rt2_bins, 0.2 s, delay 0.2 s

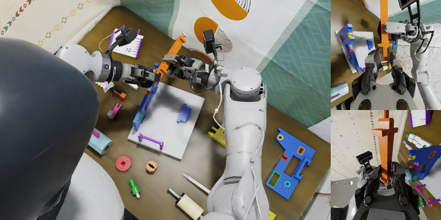R 496 48 249, -9 97 -21, -2 -21 -98, 25. L 428 45 258, 54 -63 -56, 7 -62 78, 20. Camera 113 -203 1105, 28 19 -94, 55 -83 0

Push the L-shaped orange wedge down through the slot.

0 128 123 128 125 130 121 255 121 140 129 134 128 128 189
